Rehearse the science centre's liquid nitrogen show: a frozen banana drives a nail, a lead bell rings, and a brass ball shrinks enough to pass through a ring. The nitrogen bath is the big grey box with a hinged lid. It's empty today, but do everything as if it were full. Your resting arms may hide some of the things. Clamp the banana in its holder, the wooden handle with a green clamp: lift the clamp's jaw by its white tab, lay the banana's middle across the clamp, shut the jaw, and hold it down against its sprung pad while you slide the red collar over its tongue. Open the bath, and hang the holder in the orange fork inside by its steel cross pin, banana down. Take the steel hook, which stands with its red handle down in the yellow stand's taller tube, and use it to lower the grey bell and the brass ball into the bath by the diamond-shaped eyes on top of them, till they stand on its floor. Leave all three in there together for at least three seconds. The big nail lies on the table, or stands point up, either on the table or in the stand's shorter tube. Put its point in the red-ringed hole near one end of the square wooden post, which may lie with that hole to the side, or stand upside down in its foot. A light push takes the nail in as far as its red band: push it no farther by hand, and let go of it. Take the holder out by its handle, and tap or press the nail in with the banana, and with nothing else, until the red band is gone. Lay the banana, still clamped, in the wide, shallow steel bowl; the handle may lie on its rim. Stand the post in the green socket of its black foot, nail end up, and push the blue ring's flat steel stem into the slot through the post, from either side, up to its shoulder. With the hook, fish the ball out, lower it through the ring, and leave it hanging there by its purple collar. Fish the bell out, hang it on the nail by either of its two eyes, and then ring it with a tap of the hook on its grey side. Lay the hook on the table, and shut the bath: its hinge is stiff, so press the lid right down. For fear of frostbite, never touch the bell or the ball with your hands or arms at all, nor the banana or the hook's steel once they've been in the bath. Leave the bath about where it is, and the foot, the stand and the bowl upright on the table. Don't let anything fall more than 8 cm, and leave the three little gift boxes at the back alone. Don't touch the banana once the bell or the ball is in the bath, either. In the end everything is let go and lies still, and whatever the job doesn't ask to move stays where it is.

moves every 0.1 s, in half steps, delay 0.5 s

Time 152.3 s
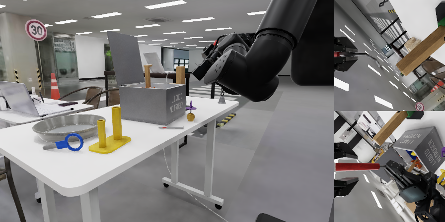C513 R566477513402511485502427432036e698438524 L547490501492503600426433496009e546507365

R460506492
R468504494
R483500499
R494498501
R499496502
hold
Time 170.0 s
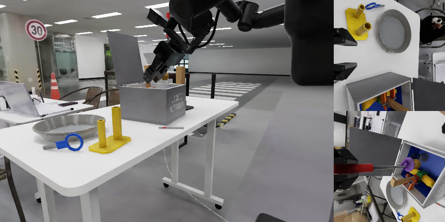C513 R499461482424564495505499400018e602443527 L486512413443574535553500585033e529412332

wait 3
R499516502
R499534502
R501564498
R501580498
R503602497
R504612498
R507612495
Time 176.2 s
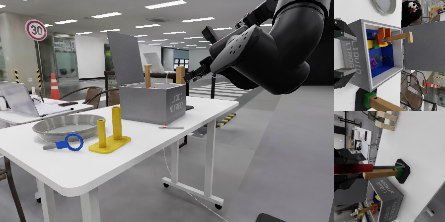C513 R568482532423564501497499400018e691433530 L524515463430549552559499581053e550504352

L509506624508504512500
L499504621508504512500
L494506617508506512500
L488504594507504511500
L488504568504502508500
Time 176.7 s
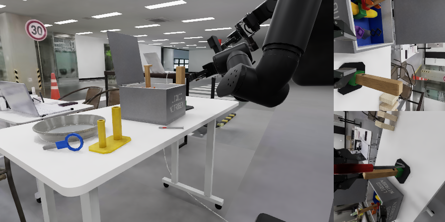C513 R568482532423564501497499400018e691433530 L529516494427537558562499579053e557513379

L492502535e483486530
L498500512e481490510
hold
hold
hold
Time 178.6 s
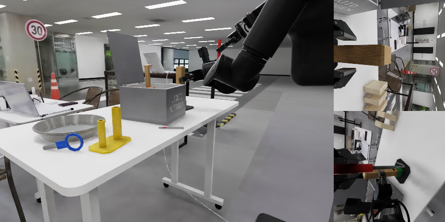C513 R568482532423564501497499400018e691433530 L518520525426527562564499577053e552506404

hold
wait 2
L500498500499500502469
L500498500499500502469
L500498500499500502478
L500498500500500500487
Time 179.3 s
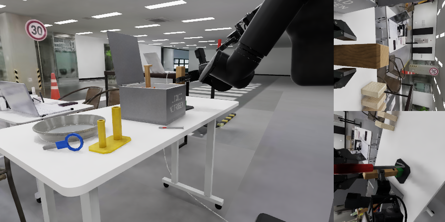C513 R568482532423564501497499400018e691433530 L516521526426526562564500576053e550505406

L500498500500500500487
L500498500500500500487
hold
hold
hold
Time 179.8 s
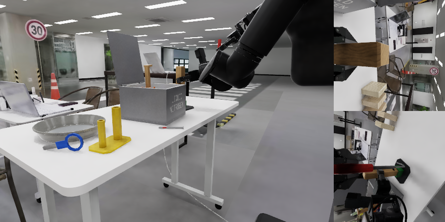C513 R568482532423564501497499400018e691433530 L516521526426527562565500576036e549504407

hold
L500482500
L500464500
L499448502
L497444503e468478507
L497444500e462474508
L499442502
L500468503
L499488502
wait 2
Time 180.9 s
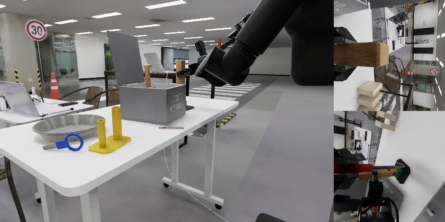C513 R568482532423564501497499400018e691433530 L516510526426527562564500577036e546502408

L501476496492508506490
L503452490485518511490
L502408481479530519490
L505384475470538524490
L498372465470542530490e402402484
L493380458470544530490e407392478
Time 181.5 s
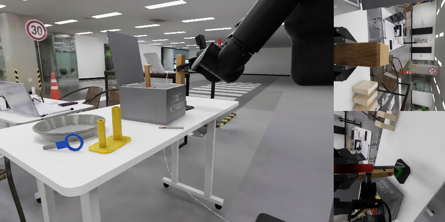C513 R568482532423564501497499400018e691433530 L517504526428528564568505573036e538496407

L480404442467542530490
L475414433469542529490
L464438418467542530490
L457452407469540531490
L450470397467540530490
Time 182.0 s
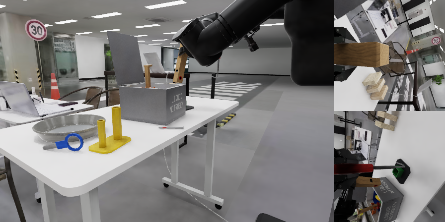C513 R568482532423564501497499400018e691433530 L519482518446536577584535542036e522480401

L453480396467540530490
L466488431479524519490e498434405
L466502422476526519490
L464516405470538524490
L448536384465538530490
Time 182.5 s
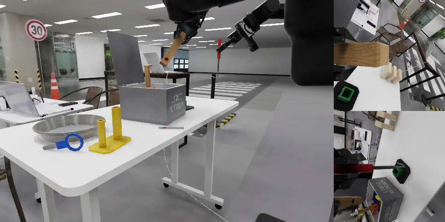C513 R568482532423564501497499400018e691433530 L511469495471551581578562489036e508453378

L454554386464538528490
L457572392465536523490
L453580396468534520490
L458590403469532519490
L460596407471530520490
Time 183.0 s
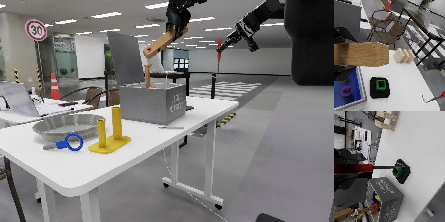C513 R568482532423564501497499400018e691433530 L502472472483566573552569449036e511441351

L466602412469532521490
L469606415468532520490
L474612421468534520490
L477614427467536522490
L484618435465536520490
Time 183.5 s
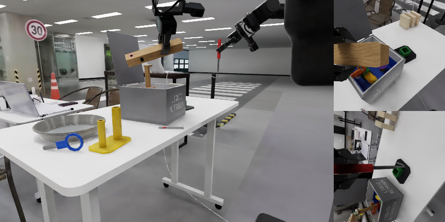C513 R568482532423564501497499400018e691433530 L493493448489582557515558420036e519443335

L487620443465538523490
L491624445465538523490e486532527
L493622445465538520490e486538530
L494612456472530515490
L497602466479524513490
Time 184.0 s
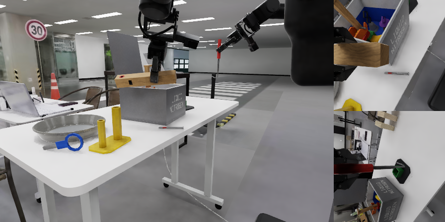C513 R568482532423564501497499400018e691433530 L488521430485593535475530408036e519447335

L501584477486514507490
L504568485493504502490
L498536493
L501516496
L497504497
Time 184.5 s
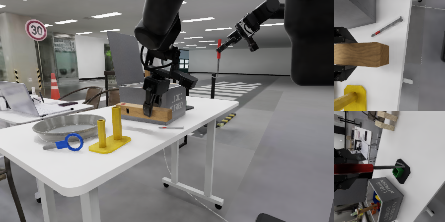C513 R568482532423564501497499400018e691433530 L485546420476595518448503415036e516452341

hold
L498502496
L498502496
hold
hold
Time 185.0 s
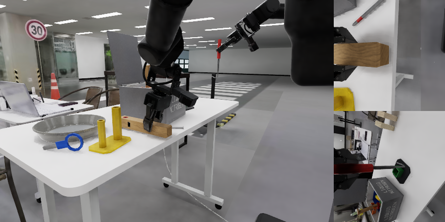C513 R568482532423564501497499400018e691433530 L485555418475596516446500416036e515456344

hold
hold
hold
L500506500498500499490
L500512500
L503514500
L500500500
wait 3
L500498500500500500520
L502500501500500500520
L502500501500500500516
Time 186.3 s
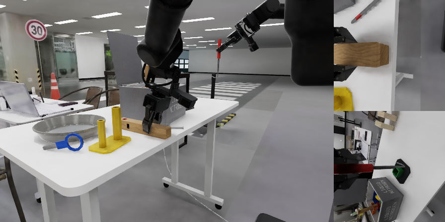C513 R568482532423564501497499400018e691433530 L485556418475596515446500416036e515456344

L503500500500500500505
hold
hold
hold
L505480497
L509462495
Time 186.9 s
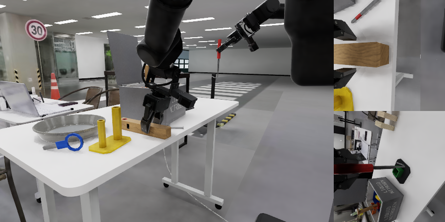C513 R568482532423564501497499400018e691433530 L485556418475596515446500416055e515456344

L509436495
L512420495
L508422496
L506430499
L502460501
L499484504
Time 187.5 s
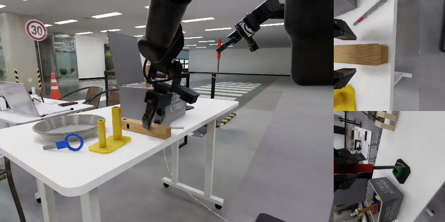C513 R568482532423564501497499400018e691433530 L487549416476596514446499416055e516454341

hold
hold
hold
hold
L511508512500492497471
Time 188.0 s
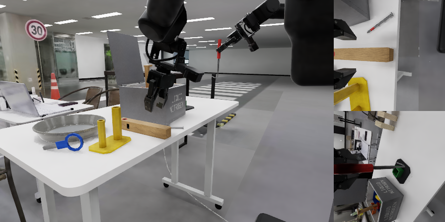C513 R568482532423564501497499400018e691433530 L489536416476596515446500416055e518450336

L525518520498484493471
L546534533495476488480
L556542539494468485495
L569550549494462482500
L574556551494458479500
L567548545496468483500
L551538532496476486500
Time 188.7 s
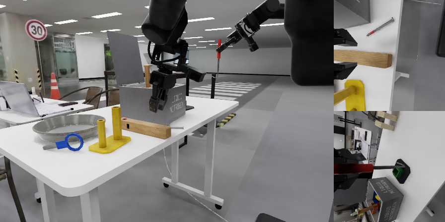C513 R568482532423564501497499400018e691433530 L492539419478597511457500410028e517452340

L528520516498488493500
L507508504
hold
hold
hold
